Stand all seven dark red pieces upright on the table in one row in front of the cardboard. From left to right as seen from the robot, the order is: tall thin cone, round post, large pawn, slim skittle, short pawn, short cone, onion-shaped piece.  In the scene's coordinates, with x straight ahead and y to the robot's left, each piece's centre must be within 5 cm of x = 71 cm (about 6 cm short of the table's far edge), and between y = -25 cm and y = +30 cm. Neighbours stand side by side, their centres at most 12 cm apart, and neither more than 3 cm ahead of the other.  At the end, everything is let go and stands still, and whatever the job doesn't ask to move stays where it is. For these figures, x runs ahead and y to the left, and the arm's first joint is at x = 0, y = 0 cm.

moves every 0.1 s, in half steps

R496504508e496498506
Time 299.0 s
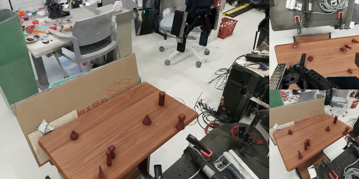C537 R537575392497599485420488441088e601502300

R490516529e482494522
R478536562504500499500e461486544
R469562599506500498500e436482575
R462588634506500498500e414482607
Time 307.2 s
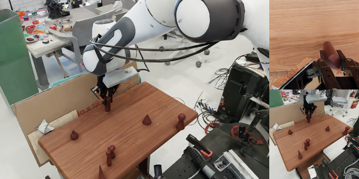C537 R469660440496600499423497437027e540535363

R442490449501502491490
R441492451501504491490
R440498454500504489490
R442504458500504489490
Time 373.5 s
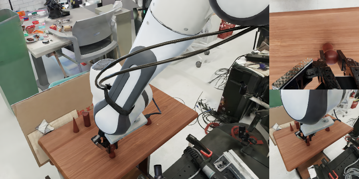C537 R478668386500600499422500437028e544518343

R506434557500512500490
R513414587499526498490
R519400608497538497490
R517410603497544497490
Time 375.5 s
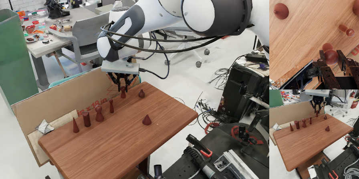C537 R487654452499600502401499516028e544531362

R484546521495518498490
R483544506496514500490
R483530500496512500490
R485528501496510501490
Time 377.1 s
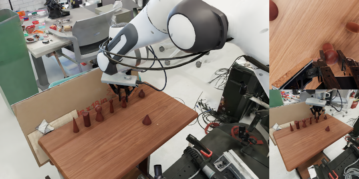C537 R487669454501600500402501521028e539541368

R483500500499506503490
R483500500499506503490
R484500497499506503490
R486500497
R489500498
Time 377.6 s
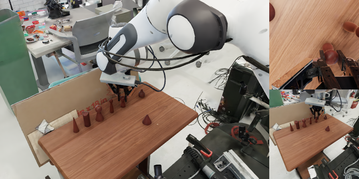C537 R486669455500600500403500523028e539541368

R492500496500502500528
R497500497500500500528
R500500496500500500528
R501500497499500498520
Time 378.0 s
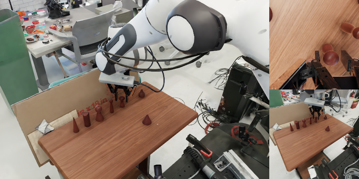C537 R485669454500600500403500524049e539542368

R501498497500500500511
hold
hold
hold
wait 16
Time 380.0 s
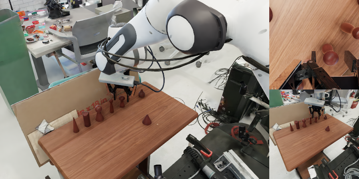C537 R485669454500600500403500524056e539541368

hold
hold
hold
R501480502
R501462502
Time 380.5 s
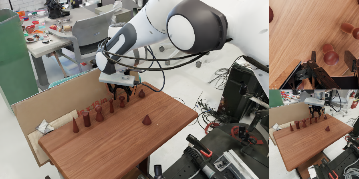C537 R485668454499600500403499524056e539540367

R507426495500494500500
R513398484499490498500
R534414464497472497519
R551442449496458495519
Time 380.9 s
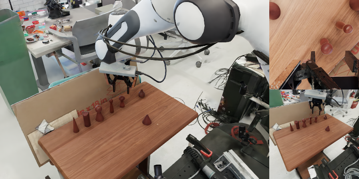C537 R486656453498600501402498517063e542534364

R565480439498448494517
R567506439498444494508
R559518446499442498500
R553520453500442500500
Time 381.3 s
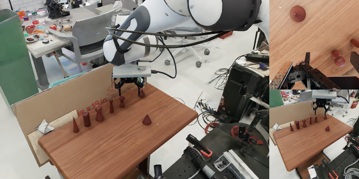C537 R495656445500600498400500491075e547527360

R548518457503442501500
R545516460503440501500
R544516458503440501500
R544516458503440501500
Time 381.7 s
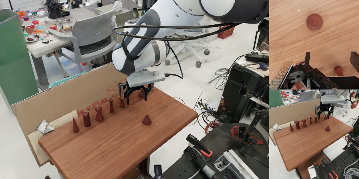C537 R501659439501600498406500467075e550523359

R543516460503446501500
R539512466503454501500
R532508471503462501500
R524506478503468501500
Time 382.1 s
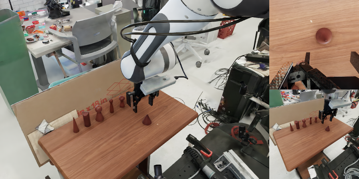C537 R508663432501600498417500445075e554520358

R515500488503476501500
R511500494503484503500
R507498497503490503500
R507500497503492503500
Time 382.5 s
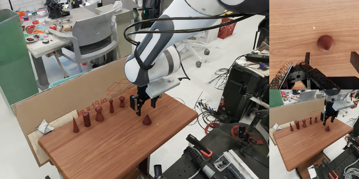C537 R510664429501600498420500440075e555519357

R507500497503492501500
R507500497503492501500
R506500498503494501500
R501498504503494503500
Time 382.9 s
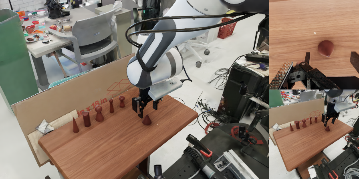C537 R512665427502600498421500439075e556519357

R498496507503494503500
R495494510503494503500
R493494511503496501500
R493494511
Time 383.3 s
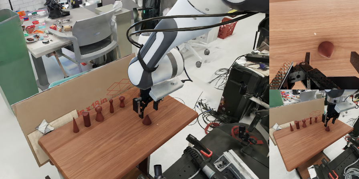C537 R513665427501600498422500438075e556518357

R495496510
R495498510
R496498508
R496500506
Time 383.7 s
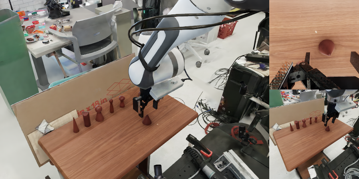C537 R513664428501600499422500437075e557518357

R497500503
R497502503
hold
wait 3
R500504500
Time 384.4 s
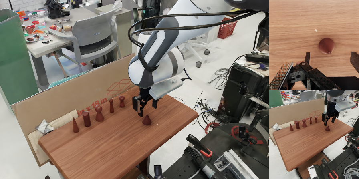C537 R512664428500600499422500437075e557518357

hold
hold
hold
hold
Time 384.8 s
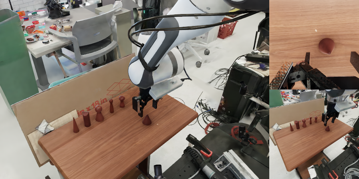C537 R512664428501600499422500437075e557518357

hold
hold
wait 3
R499516498
R499530498503500501500
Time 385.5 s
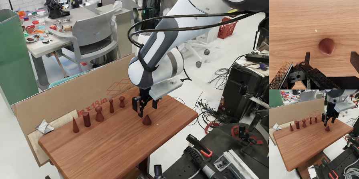C537 R512665428501600499422500437075e557519358

R497534499
R496536501
R493534505
R492530507
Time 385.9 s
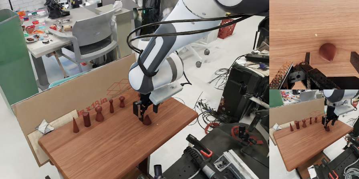C537 R513670427502600498422500437075e555521360

R492526507
R492524507
R492522507
R492522507
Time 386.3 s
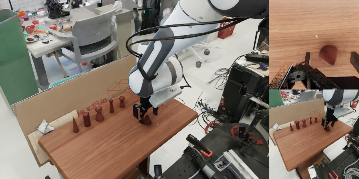C537 R513673427502600498422500437075e554523361

R492518507
R491512505
R491508505
R491504505
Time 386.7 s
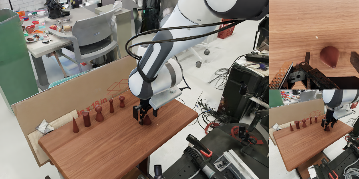C537 R513675427502600498422500437075e553524362

R491502505
R491502505503500503460
R495502504503500503460
R496502501501500502460
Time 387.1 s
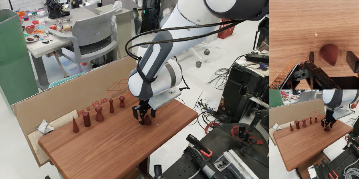C537 R512675428501600499422500437063e553524363

R498502501501500502460
R499500498500500500460
R501500497500500500460
R501500497500500500466
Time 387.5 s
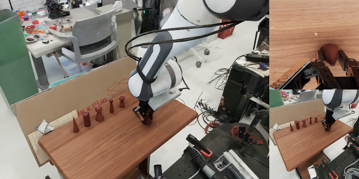C537 R512676428500600500422500437034e553525363

R501500497500500500466
R499486503500500500466
R498474507
R488458530500484500490
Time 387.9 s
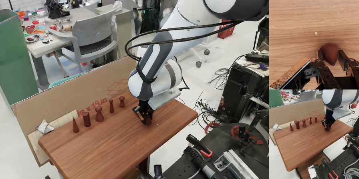C537 R512675429500600500422500437034e553525363

R479444553500470500490
R477448560497454499490
R482456560495446498490
R488472558495442498490
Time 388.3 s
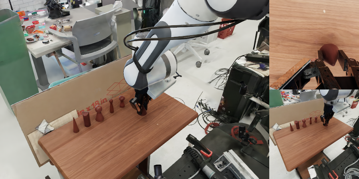C537 R507668437499600502436501423034e554525364

R489484555497440497490
R489496555497440497490
R486502554496438495490
R486504554494438496490
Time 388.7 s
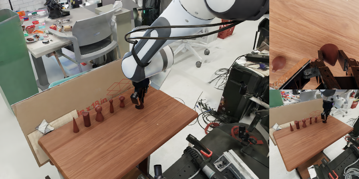C537 R504667444499600502460501408034e555527367

R484504555494440496490
R484502559495440498490
R484502561497440497490
R482502566497438497490
